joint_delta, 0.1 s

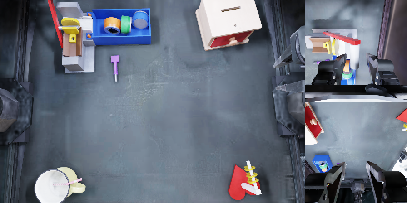R joints -11 -45 30 5 78 -10, 19 -254 289, 0 43 -90, -100 1 1, 39. L joints 54 8 3 0 78 52, 315 239 174, 0 0 -100, 100 1 0, 43. Camera -108 3 744, 18 0 -98, -2 -100 0

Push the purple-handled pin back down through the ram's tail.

R500500500500500500501 L504500497503505503501
